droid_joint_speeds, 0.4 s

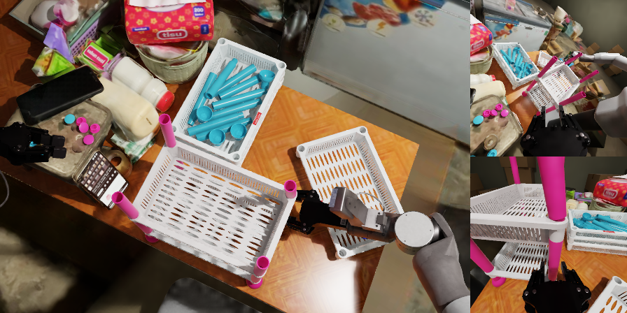R joints 65 30 -108 -59 64 -29 52, 412 19 97, -15 93 -34, 99 16 0, 35. L joints -72 121 84 -104 -81 30 -70, 285 393 332, 44 -76 -47, -55 -65 53, 27. Camera 172 17 1018, 30 14 -94, 43 -90 0

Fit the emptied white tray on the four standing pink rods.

[0.01, 0.03, 0.00, 0.01, 0.02, -0.02, 0.05, 0.44, 0.00, 0.00, 0.00, 0.00, 0.00, 0.00, 0.00, 0.61]
